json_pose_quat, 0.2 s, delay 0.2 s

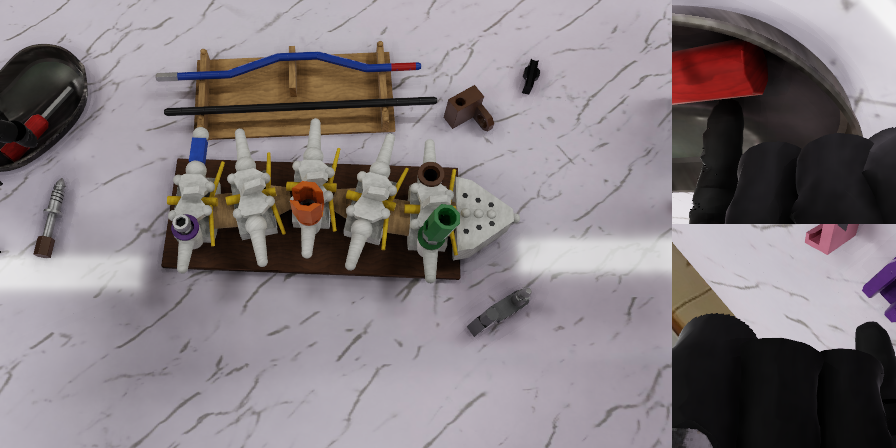R 559 -460 65, 0 -18 -98, -100 -2 0, 43, tips -26 -113 211, -14 -166 206, -24 -125 103, -9 -127 94, 10 -120 89. L 522 400 25, 35 -53 -77, 44 82 -37, 32, tips -8 138 198, -2 172 190, -15 136 94, 0 135 82, 16 127 79. Camera 151 -2 700, 35 2 -93, 0 -100 -2
{"right": {"position": [0.559, -0.460, 0.065], "rotation": [0.064, 0.710, -0.699, 0.065], "gripper": 0.043, "thumb": [-0.026, -0.113, 0.211], "index": [-0.014, -0.166, 0.206], "middle": [-0.024, -0.125, 0.103], "ring": [-0.009, -0.127, 0.094], "little": [0.010, -0.120, 0.089]}, "left": {"position": [0.522, 0.400, 0.025], "rotation": [0.236, 0.175, 0.924, -0.244], "gripper": 0.032, "thumb": [-0.008, 0.138, 0.198], "index": [-0.002, 0.172, 0.190], "middle": [-0.015, 0.136, 0.094], "ring": [0.000, 0.135, 0.082], "little": [0.016, 0.127, 0.079]}}

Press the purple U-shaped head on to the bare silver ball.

{"right": {"position": [0.581, -0.463, 0.040], "rotation": [0.052, 0.721, -0.688, 0.068], "gripper": 0.045, "index": [-0.014, -0.165, 0.206]}, "left": {"position": [0.529, 0.410, 0.056], "rotation": [0.236, 0.176, 0.924, -0.245], "gripper": 0.036, "thumb": [-0.007, 0.139, 0.197], "index": [-0.001, 0.171, 0.190]}}
